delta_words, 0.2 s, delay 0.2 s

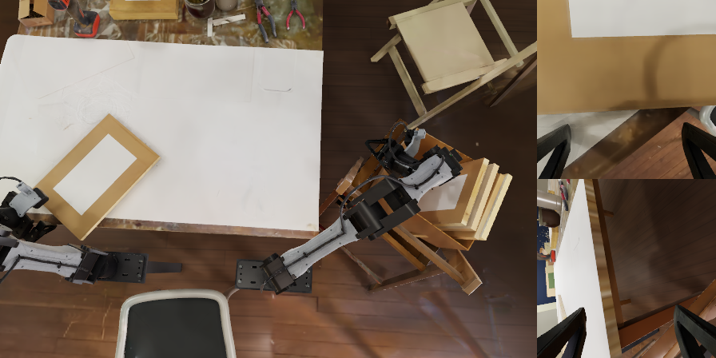R 301 994 335, -57 54 61, 55 81 -20, 75. L -665 1023 148, 24 95 21, 75 -4 -66, 98. Camera 1039, -1 97 24, 100 1 0

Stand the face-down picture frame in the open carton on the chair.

R left 45 down 6 away 19 tipnear 1 cw 1 tipleft 13 open 1 L down 1 away 10 tipaway 3 ccw 2 open 1
